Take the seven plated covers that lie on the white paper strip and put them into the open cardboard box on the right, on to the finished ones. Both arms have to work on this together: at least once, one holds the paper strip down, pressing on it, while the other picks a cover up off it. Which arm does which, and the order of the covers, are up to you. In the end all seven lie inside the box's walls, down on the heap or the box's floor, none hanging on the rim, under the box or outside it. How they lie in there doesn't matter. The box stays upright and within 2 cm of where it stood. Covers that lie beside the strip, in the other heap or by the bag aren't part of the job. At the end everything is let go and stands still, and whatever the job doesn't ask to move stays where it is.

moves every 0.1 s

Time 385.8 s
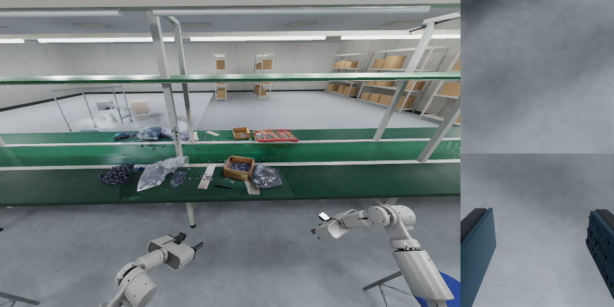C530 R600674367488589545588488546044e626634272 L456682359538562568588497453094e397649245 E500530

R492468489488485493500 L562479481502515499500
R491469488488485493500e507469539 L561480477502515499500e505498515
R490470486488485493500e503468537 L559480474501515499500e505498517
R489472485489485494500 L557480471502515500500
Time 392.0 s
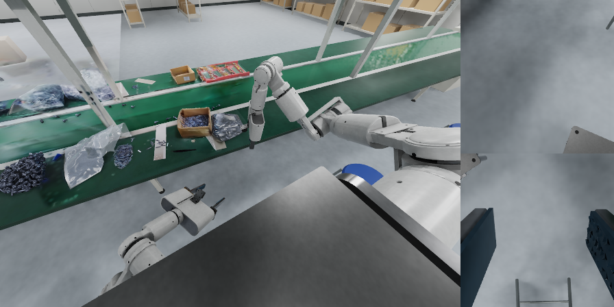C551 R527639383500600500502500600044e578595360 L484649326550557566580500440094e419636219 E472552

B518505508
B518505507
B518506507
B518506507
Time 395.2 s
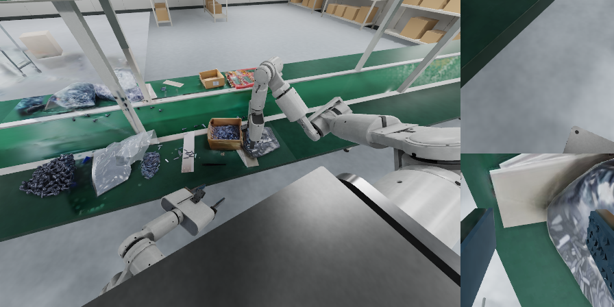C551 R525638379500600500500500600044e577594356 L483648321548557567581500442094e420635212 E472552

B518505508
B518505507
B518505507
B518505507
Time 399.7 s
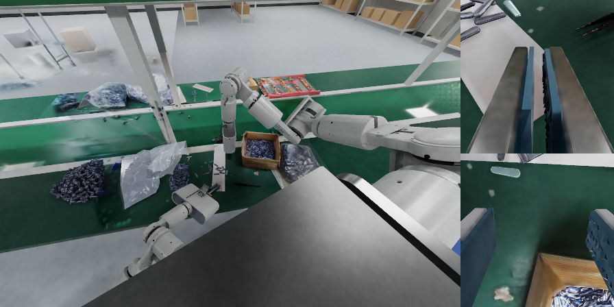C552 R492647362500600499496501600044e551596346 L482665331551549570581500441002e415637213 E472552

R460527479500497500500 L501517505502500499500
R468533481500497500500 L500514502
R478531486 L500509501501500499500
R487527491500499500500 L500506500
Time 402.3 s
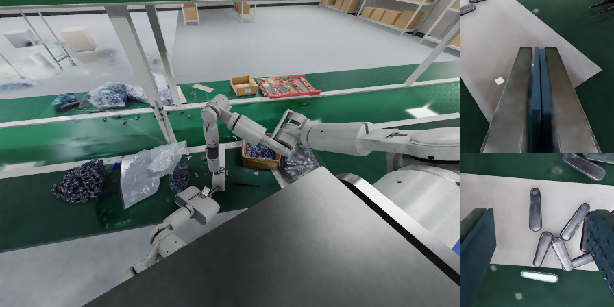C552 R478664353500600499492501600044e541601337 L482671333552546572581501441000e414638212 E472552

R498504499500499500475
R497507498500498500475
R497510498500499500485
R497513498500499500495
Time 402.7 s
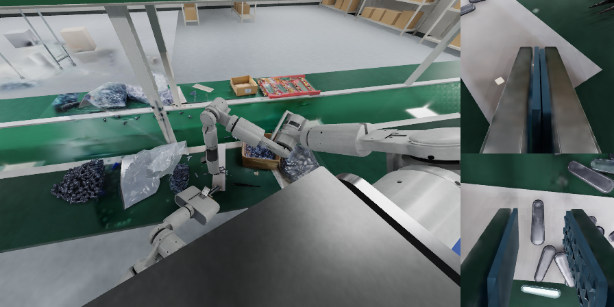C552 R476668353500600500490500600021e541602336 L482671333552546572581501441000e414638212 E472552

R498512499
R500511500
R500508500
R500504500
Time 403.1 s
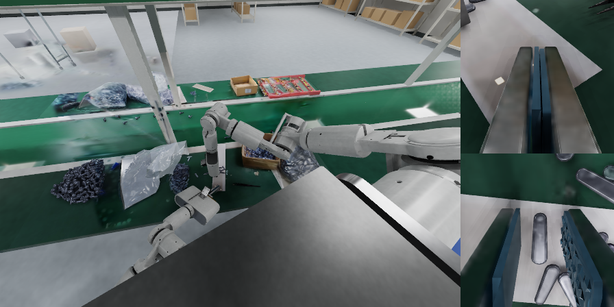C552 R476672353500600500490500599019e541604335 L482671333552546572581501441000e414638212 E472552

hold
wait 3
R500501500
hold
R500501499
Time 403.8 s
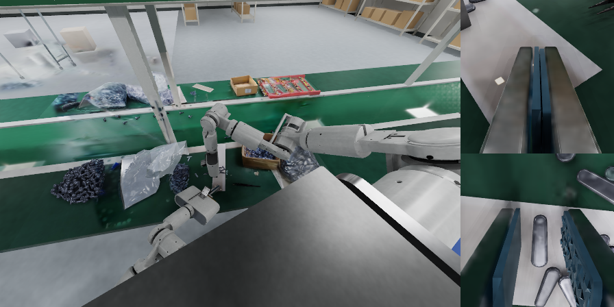C552 R476673353500600500490500599019e541604334 L482671333552546572581501441000e414638212 E472552

R500501500
R500502500
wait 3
R500499500
R501498500 L500499500
R501498500
hold
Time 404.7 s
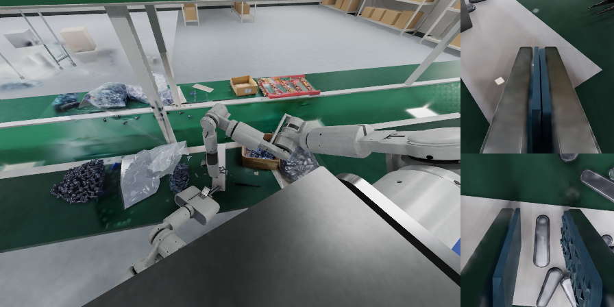C552 R476673352500600500490500599019e541604334 L482671333552546572581501441000e414638212 E472552

hold
hold
R500501500500501500486 L500500500
R499501500500501500486
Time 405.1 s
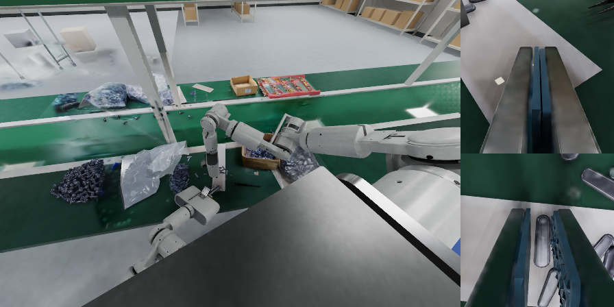C552 R476673352500600500490500600008e541604334 L482671333552546572581501441000e414638212 E472552

R499495500
R499489500
R500483499
R500477500
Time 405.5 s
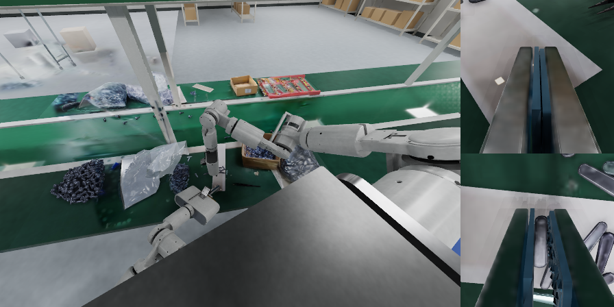C552 R476668352500600499490501600006e540603335 L482671333552546572581501441000e414638212 E472552

R500486501500500500506
R499497500
hold
hold
R502492501
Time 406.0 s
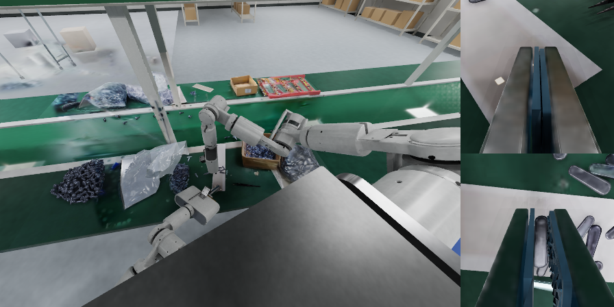C552 R476664352500600500490500599006e540601336 L482671333552546572581501441000e414638212 E472552

R505485502
R514472508 L500500500
R522461512 L501500500
R535466519
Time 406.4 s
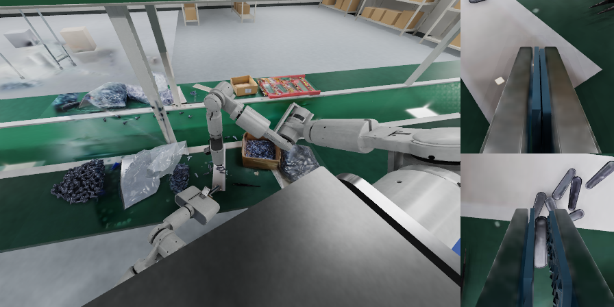C552 R484652356500600499490501599006e545598341 L482671333552546572581501441000e414638212 E472552

R546475524
R552487527
R554497528
R554500528
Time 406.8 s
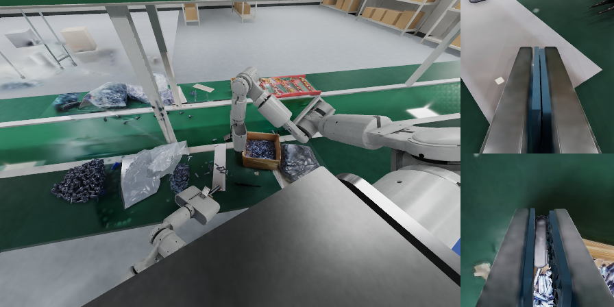C552 R506647368500600500490500599006e563598349 L482671333552546572581501441000e414638212 E472552

R554500528
R554502527
R555503528
R544519523
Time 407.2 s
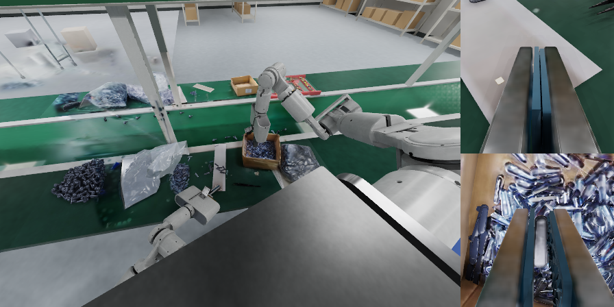C552 R529649380500600500490500599006e582598352 L482671333552546572581501441000e414638212 E472552

R533535516
R518538508
R506535502
R501524499 L500499500
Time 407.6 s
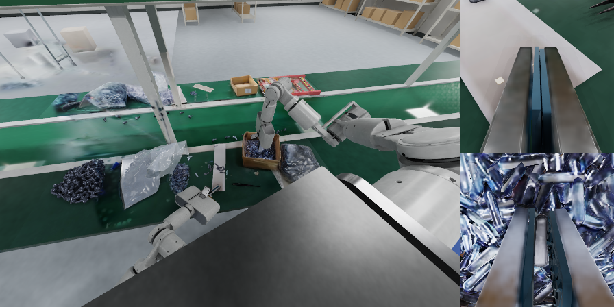C552 R535663383500600499490501600006e590602349 L482671333552546572581501441000e414638212 E472552

R500515500
R500508500500500500514
R500503500500500500514
R499501500500500500507
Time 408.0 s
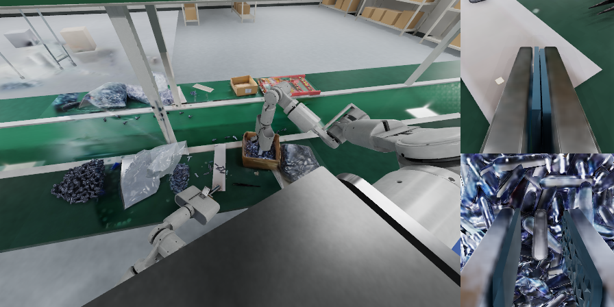C552 R535666383500600499490500600019e590604348 L482671333552546572581501441000e414638212 E472552

hold
hold
hold
R500493500500503500524
R500485500500505500525
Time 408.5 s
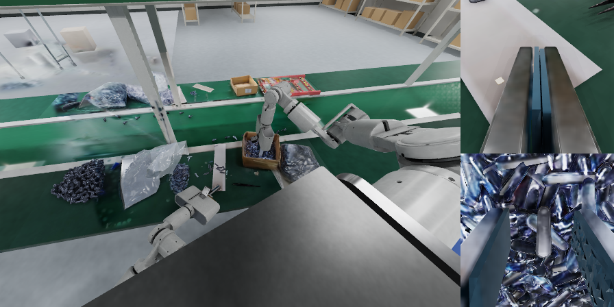C552 R535665382500600499493501600036e589603348 L482671333552546572581501441000e414638212 E472552

R498470500500508500514 L500500500
R495456500500512500500 L500500500
R475461496501514500500
R457471493501515500500
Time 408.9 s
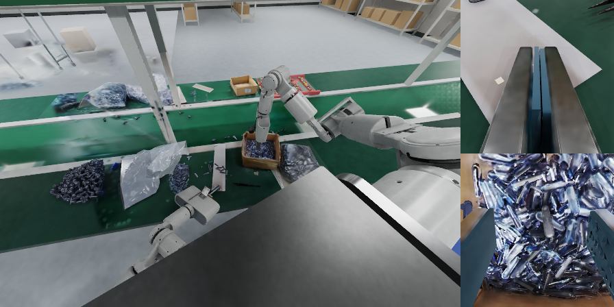C552 R528649381500600500513500599044e581599351 L482671333552546572581501441000e414638212 E472552

R447485490500514501500
R443496489500514501500
R442499489500515500500
R442499489500515500500
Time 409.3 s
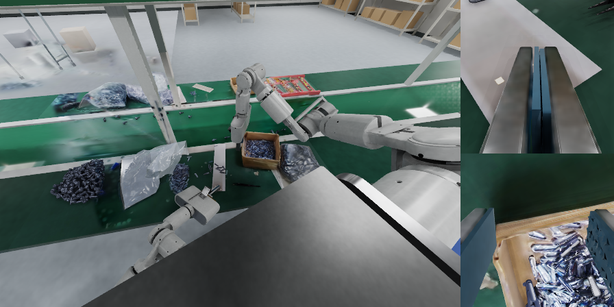C552 R504647377500600500536500593044e559596349 L482671333552546572581501441000e414638212 E472552

R443506488500514500500
R445513486500515500500
R457525486500514500500 L500500500
R467535486500513500500
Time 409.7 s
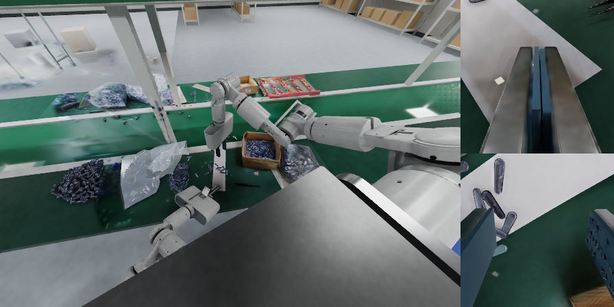C552 R483655372500600500557500582044e541595342 L482671333552546572581501441000e414638212 E472552

R479534489500511500500
R487529491500508500500
R493520494500506500500
R497512497500504500500
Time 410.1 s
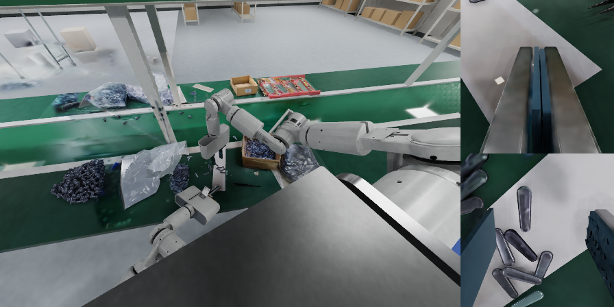C552 R479666369500600500566500575044e537598337 L482671333552546572581501441000e414638212 E472552

R498506498 L500500500
hold
hold
hold
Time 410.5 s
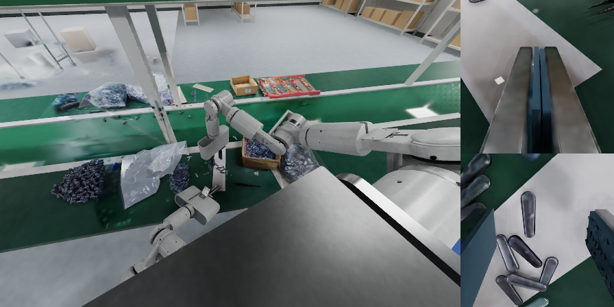C552 R478667368500600500567500575044e537599336 L482671333552546572581501441000e414638212 E472552

R498502499500499500475
R497505499500499500475
R497507499500499500485
R497509498
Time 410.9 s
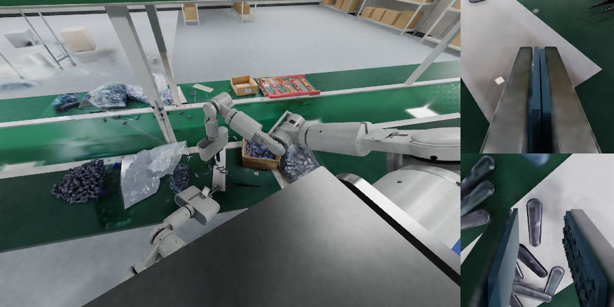C552 R477669368500600500566500575021e536599336 L482671333552546572581501441000e414638212 E472552

R498509499
R499508500
R500505500
R500503500
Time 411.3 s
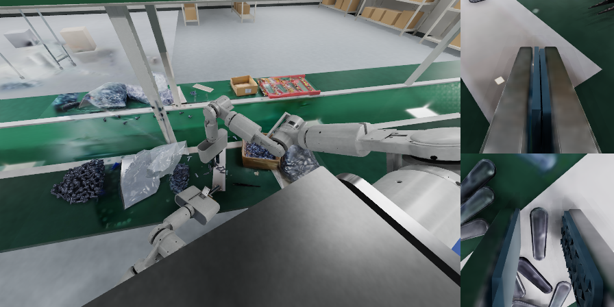C552 R477672368500600500566500575019e536599335 L482671333552546572581501441000e414638212 E472552

R500501500500499500486
R500500500500499500486 L500499500
hold
hold
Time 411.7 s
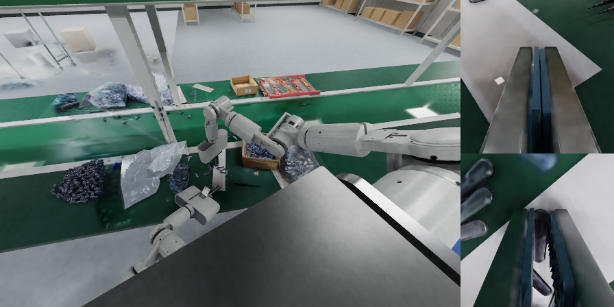C552 R477673368500600500565500576006e536599335 L482671333552546572581501441000e414638212 E472552

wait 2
R500494500
R500489500
R500483499
R500477500
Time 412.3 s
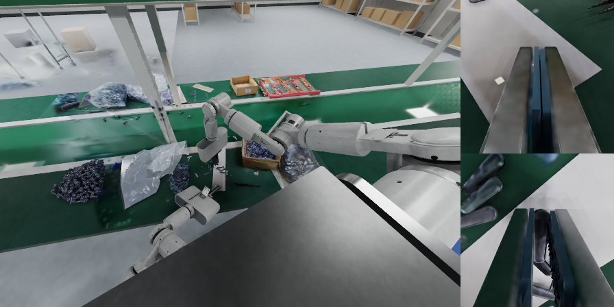C552 R477668367500600500565500576006e536598335 L482671333552546572581501441000e414638212 E472552

R499486500
R500497501 L500501500
R500499500
hold
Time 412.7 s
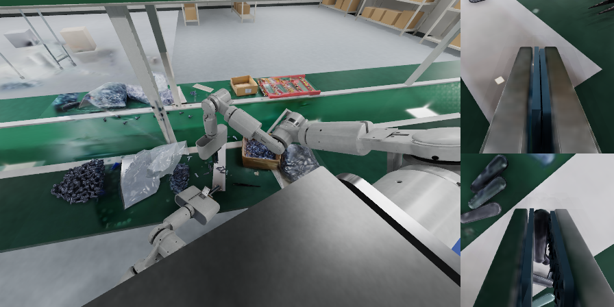C552 R477665367500600500565500576006e536597336 L482671333552546572581501441000e414638212 E472552

R502493501 L500499500
R504485501
R514472504
R523462507500499500500
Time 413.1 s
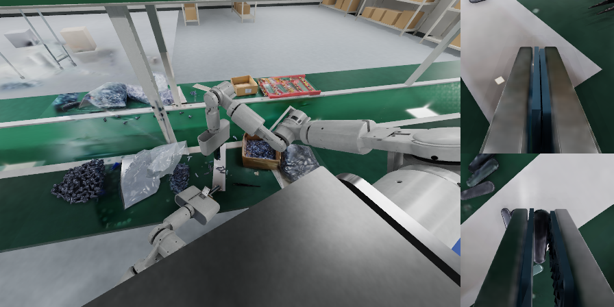C552 R481656368500600500565500576006e539596339 L482671333552546572581501441000e414638212 E472552

R536467513500498500500
R547474516
R553486519500499500500
R556496520
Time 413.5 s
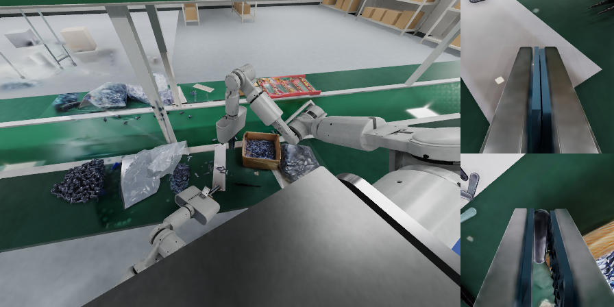C552 R501647376499600500562500578006e554597347 L482671333552546572581501441000e414638212 E472552

R557499519500499500500
R557500520
R556502519500499500500
R557504519500498499500
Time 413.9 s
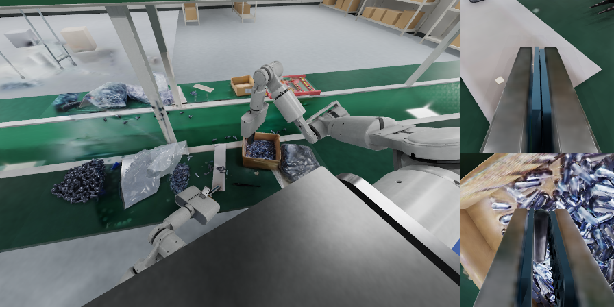C552 R525647384499600500560501580006e573600350 L482671333552546572581501441000e414638212 E472552

R544520514
R532535511
R517537505500499500500
R505533500 L500499500
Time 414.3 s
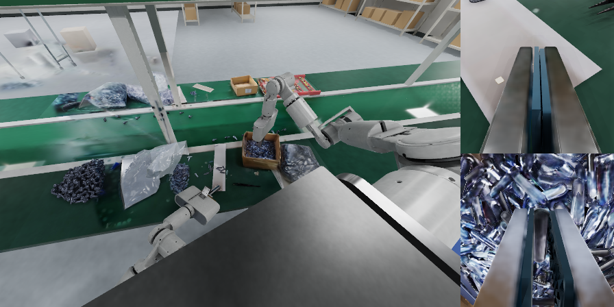C552 R536660388500600500559500580006e584605348 L482671333552546572581501441000e414638212 E472552

R501523499
R500514500
R500507500500499500514
R500503499500499500514
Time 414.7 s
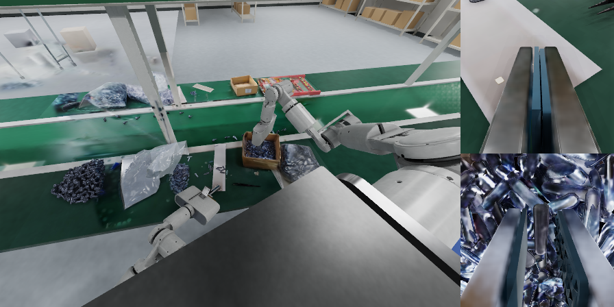C552 R536666388500600500559500581016e585607346 L482671333552546572581501441000e414638212 E472552

R500501500500500500507
hold
hold
hold
R501491500500497500524
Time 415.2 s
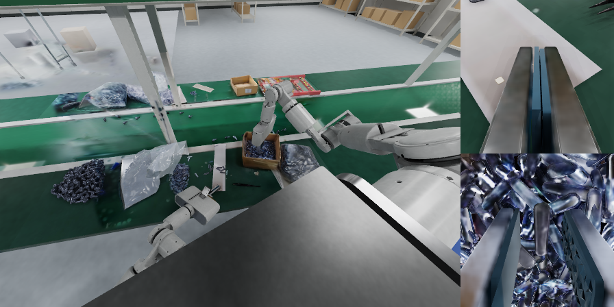C552 R536666388500600499558501582025e585606347 L482671333552546572581501441000e414638212 E472552

R500482500500493500524
R495465497500486500513 L500500500
R491451495500480500500
R471462486500477500500
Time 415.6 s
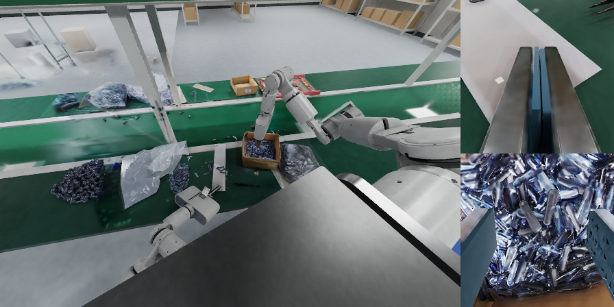C552 R532651386500600499537501593044e582600350 L482671333552546572581501441000e414638212 E472552

R453478476500476500500
R445489470500475501500
R445497470500476500500
R445503470500476500500
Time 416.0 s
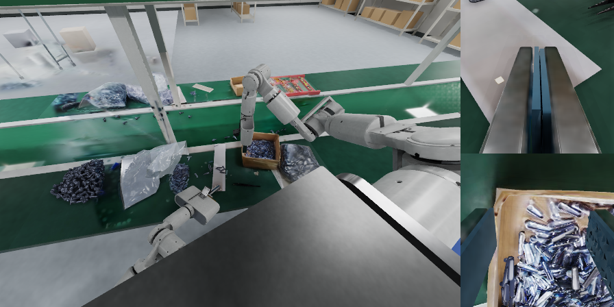C552 R510648373500600499499501600044e566598350 L482671333552546572581501441000e414638212 E472552

R444506470500475501500
R453521473500476500500
R461534476500477500500
R474536482500481500500
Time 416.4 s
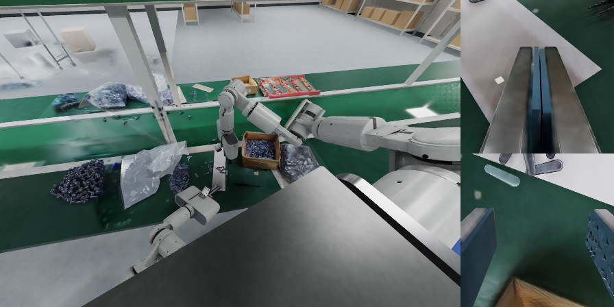C552 R491658362500600500464500593044e553599345 L482671333552546572581501441000e414638212 E472552

R485534489501485500500
R491524493500490500500
R496514496500494500500
R498507498
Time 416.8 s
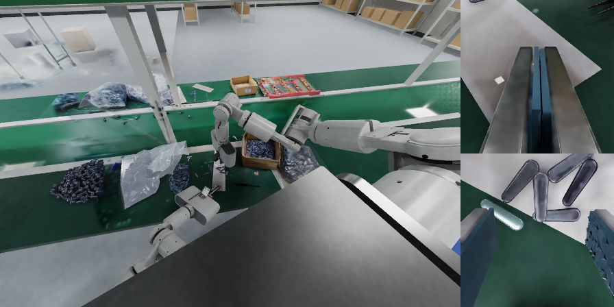C552 R488667359500600500452500588044e552602342 L482671333552546572581501441000e414638212 E472552

hold
hold
hold
R498501499500498500475
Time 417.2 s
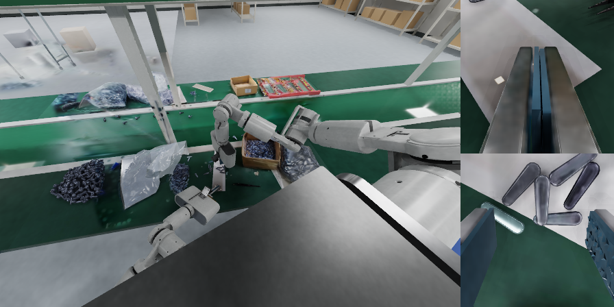C552 R487667359500600500451500587038e551602342 L482671333552546572581501441000e414638212 E472552

R497504498500495500475 L500501500
R497506499500495500485
R497508499500496500500 L500499500
R498507499
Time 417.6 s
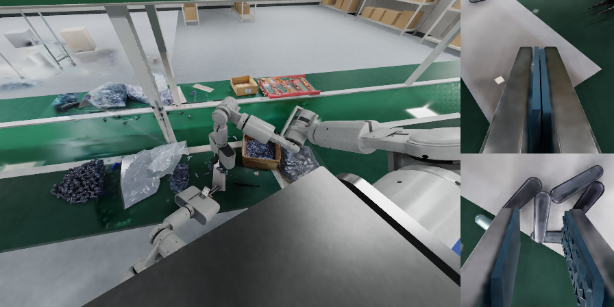C552 R486670358500600500445500584020e551603341 L482671333552546572581501441000e414638212 E472552

R500506499
R500505500
R500503500
hold
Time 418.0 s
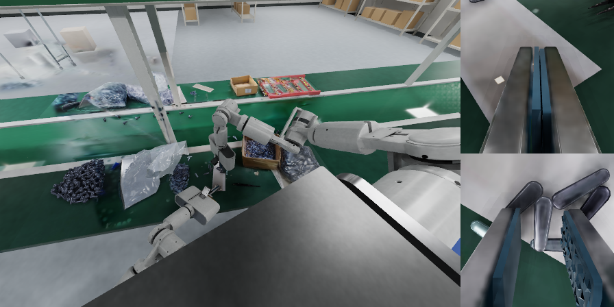C552 R486672358500600500445500584019e551603341 L482671333552546572581501441000e414638212 E472552

hold
R500500500500499500486
R500500500500499500487
hold
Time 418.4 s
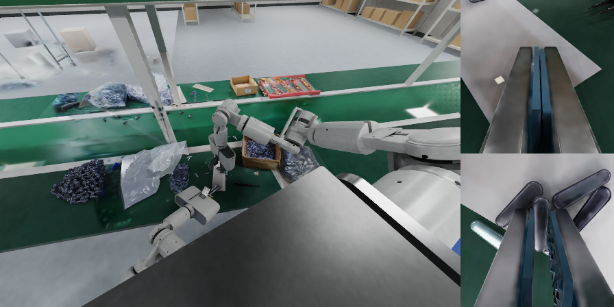C552 R486672358500600500444500583006e551603341 L482671333552546572581501441000e414638212 E472552

hold
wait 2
R500494500
R500489500
R500483500
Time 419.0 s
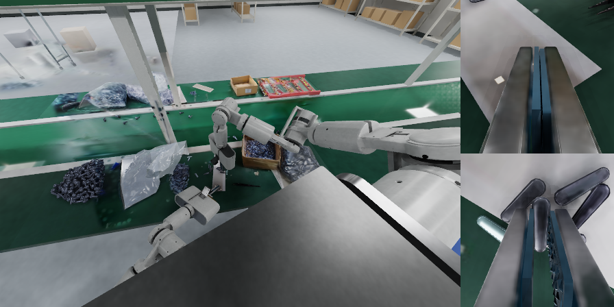C552 R486669358500600500444500583006e551602341 L482671333552546572581501441000e414638212 E472552

R500477500
R499486500
R500497500
R500500500
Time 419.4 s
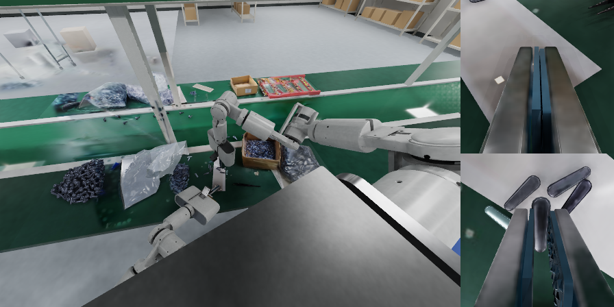C552 R486664358500600501444499583006e550600343 L482671333552546572581501441000e414638212 E472552

hold
R502491501
R505483503
R517470508
R528460512
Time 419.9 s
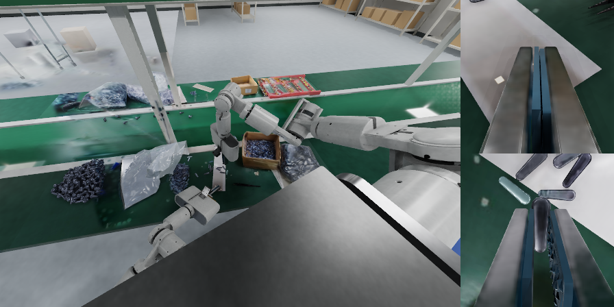C552 R491655360500600500444500583006e554598346 L482671333552546572581501441000e414638212 E472552

R541469518
R551479522
R557490524
R559498524
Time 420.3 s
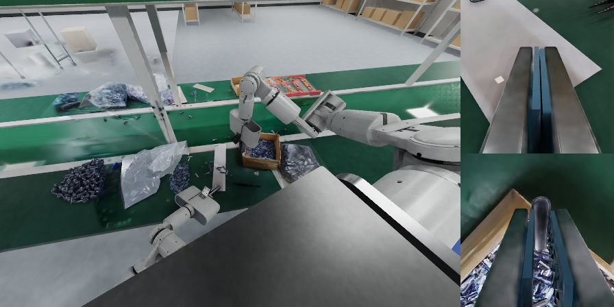C552 R513647370500600500444500583006e572595352 L482671333552546572581501441000e414638212 E472552

R559501523
R559501523
R550517520
R540532516
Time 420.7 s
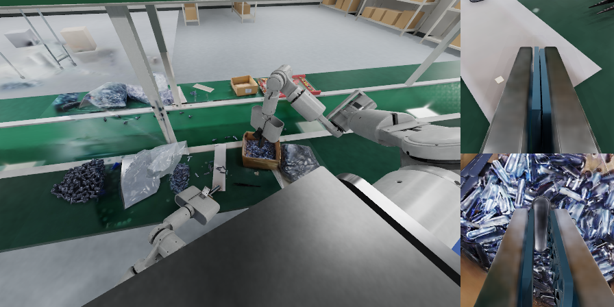C552 R535652379500600501444499583006e592595352 L482671333552546572581501441000e414638212 E472552

R523537508
R508537502
R502526500
R501515500
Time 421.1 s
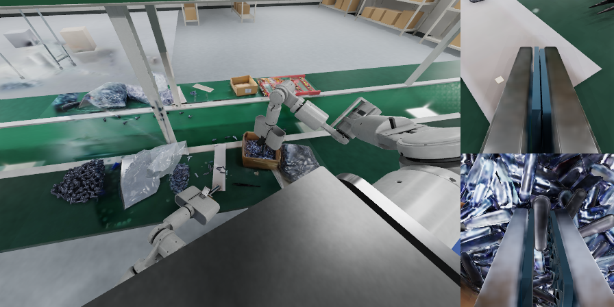C552 R540664380500600500444500583006e598600349 L482671333552546572581501441000e414638212 E472552

R500508499499500500514
R500504499499500500514 L500499500
R500501500500500500507
hold
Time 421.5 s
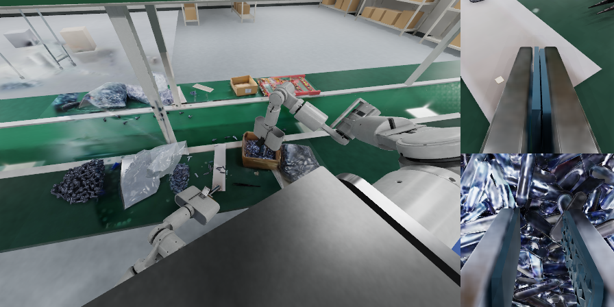C552 R539666380500600499444500583020e597600349 L482671333552546572581501441000e414638212 E472552

hold
hold
hold
hold
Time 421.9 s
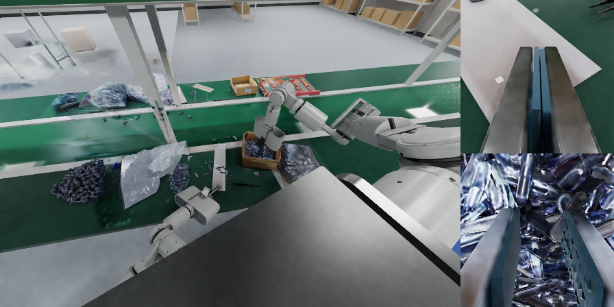C552 R539666380500600499444500583020e597600349 L482671333552546572581501441000e414638212 E472552

R500491500500503500524
R500482500500506500524 L500500500
R494465498500512500513
R488450496500517500500
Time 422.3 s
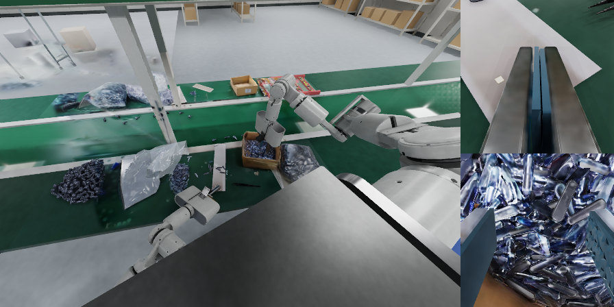C552 R538655379501600499458501591043e593598351 L482671333552546572581501441000e414638212 E472552

R467463488501518500500
R448480480501519500500
R441491475500518501500
R440498475500519501500
